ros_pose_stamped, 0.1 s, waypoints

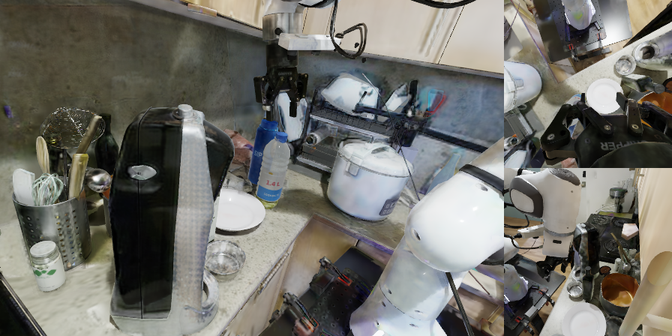R 394 12 380, -18 -12 -98, 25 95 -16, 67. Camera 31 524 512, 58 -70 -42, -71 -69 17
pose: {position: {x: 0.3937, y: 0.0117, z: 0.3798}, orientation: {x: -0.135, y: -0.985, z: 0.070, w: 0.081}}
gripper: {position: 0.0670}

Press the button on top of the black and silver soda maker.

pose: {position: {x: 0.3872, y: 0.0613, z: 0.4398}, orientation: {x: -0.135, y: -0.988, z: 0.046, w: 0.056}}
gripper: {position: 0.0257}
